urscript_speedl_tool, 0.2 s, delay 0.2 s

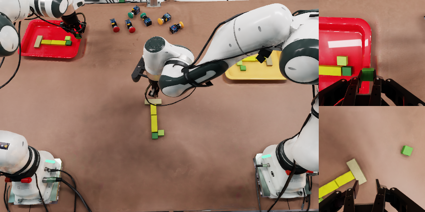R -18 940 500, 1 100 4, 41 -4 91, 44. L -457 951 857, -1 100 2, 100 1 -3, 27. Camera 1016, -1 91 41, 100 1 0

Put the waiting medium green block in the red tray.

speedl(in_tool([0.086, 0.109, -0.012, 0.00, 0.01, 0.39]), a=5) # right
rq_move(126) # right
speedl(in_tool([0.068, -0.125, 0.008, 0.00, 0.00, 0.06]), a=5) # left
rq_move(255) # left
